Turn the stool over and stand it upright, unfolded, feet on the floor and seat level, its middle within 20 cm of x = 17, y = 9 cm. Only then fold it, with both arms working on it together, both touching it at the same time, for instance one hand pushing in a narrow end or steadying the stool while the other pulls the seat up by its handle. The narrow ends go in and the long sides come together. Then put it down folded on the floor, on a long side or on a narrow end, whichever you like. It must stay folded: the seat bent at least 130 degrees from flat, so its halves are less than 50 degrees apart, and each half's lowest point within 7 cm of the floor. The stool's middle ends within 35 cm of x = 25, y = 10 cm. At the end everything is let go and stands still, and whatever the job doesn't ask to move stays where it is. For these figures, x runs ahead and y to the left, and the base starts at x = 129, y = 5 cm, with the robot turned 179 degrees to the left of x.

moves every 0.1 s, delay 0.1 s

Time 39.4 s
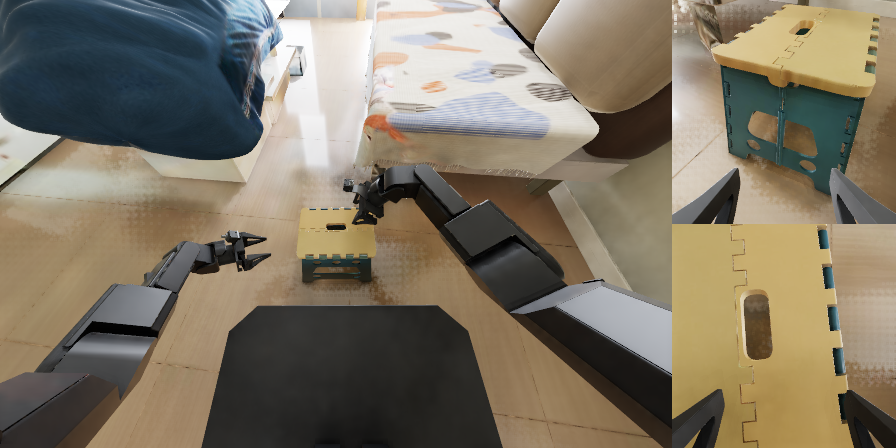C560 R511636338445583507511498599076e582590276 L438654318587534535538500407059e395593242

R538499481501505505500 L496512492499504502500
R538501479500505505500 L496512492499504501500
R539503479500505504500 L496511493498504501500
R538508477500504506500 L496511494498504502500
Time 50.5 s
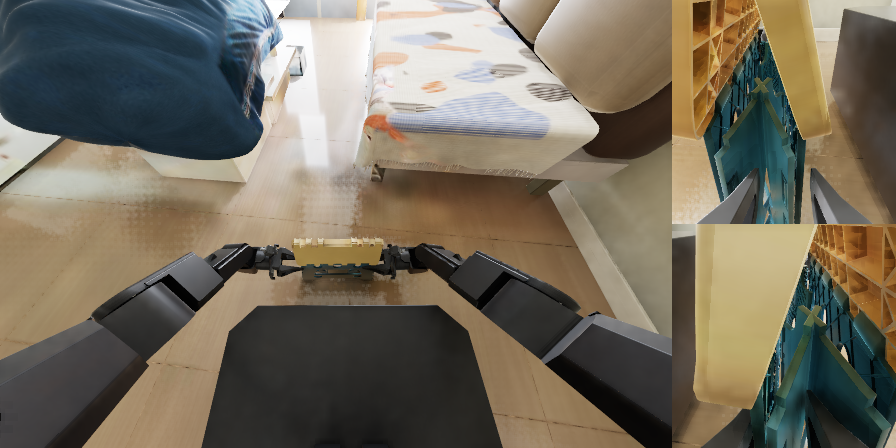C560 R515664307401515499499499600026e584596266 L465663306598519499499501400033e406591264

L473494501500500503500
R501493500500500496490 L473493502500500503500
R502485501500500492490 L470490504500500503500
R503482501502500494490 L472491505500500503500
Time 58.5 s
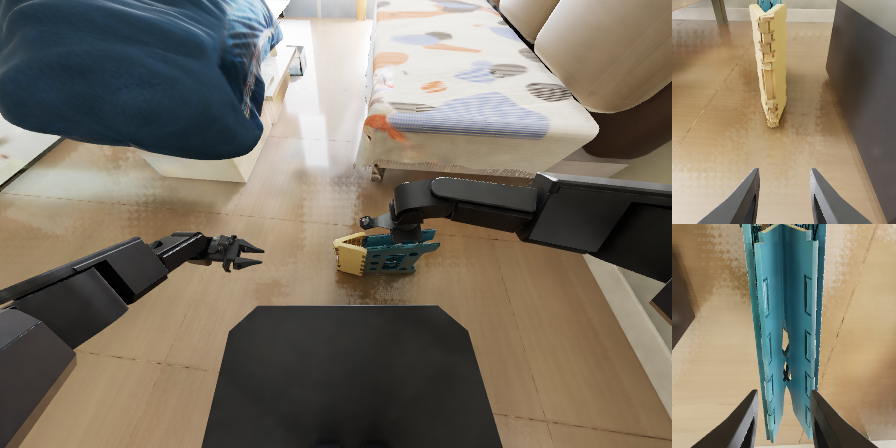C560 R539630315518598508501491600032e603558290 L435653309596529499499500400033e390575267

R493503491
R492503490498497502500
R491503490498497502500
R492503490498498502500
R492503491499498502500
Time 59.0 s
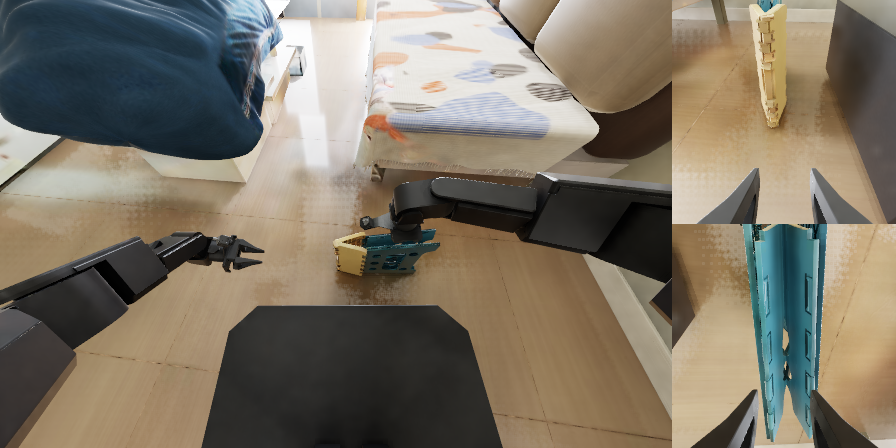C560 R539630315519598508501491600032e603558290 L435653309596529499499500400033e390575267

R492503491499498502500
R492503490498498502500
R492503490498498502500
R492503490498498502500
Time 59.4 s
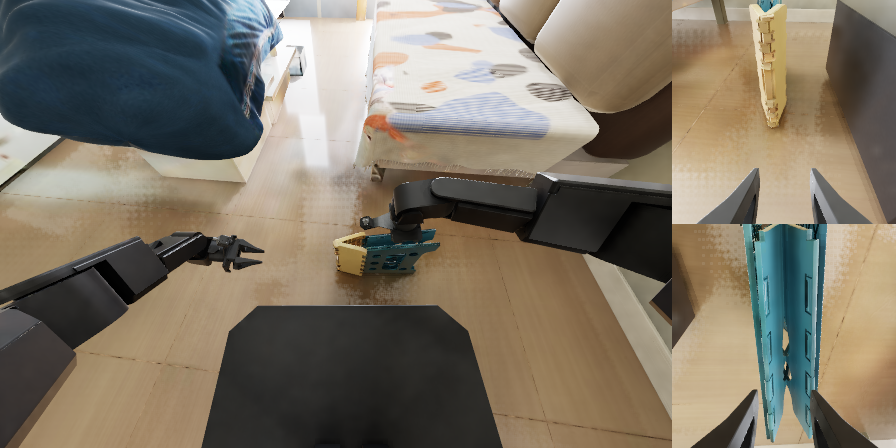C560 R539630315518598508501491600032e603558290 L435653309596529499499500400033e390575267

R493503491499498502500
R493503491499498501500
R493503490498498501500
R492503490498497502500
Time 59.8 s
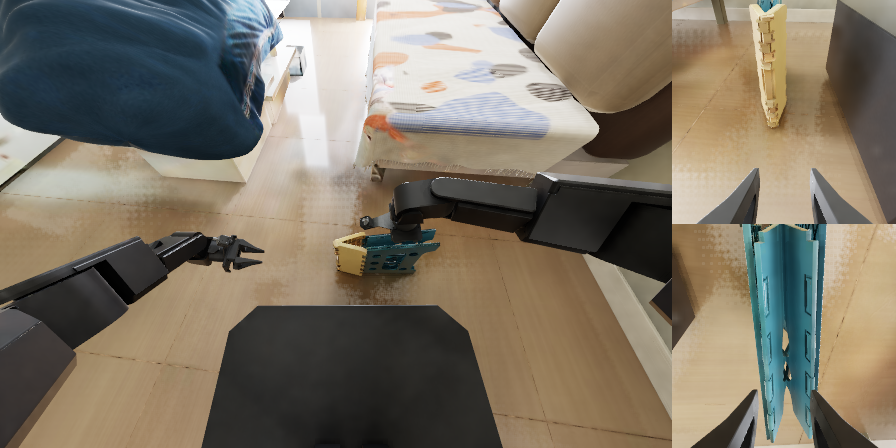C560 R539630315518598508501491600032e603558290 L435653309596529499499500400033e390575267

R492503490498497502500
R492503491499498502500
R492503491
R492503490498498502500
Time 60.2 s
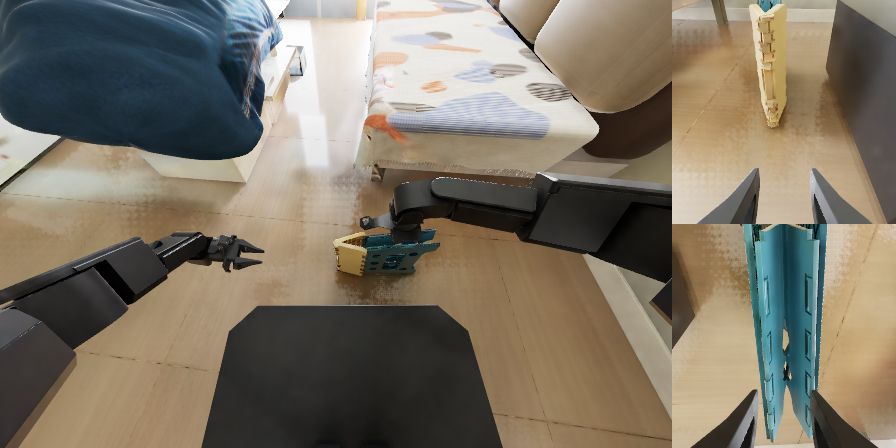C560 R539630315518598508501491600032e603558290 L435653309596529499499500400033e390575267

R492503490498498502500
R493503490498498501500
R493503491499498501500
done
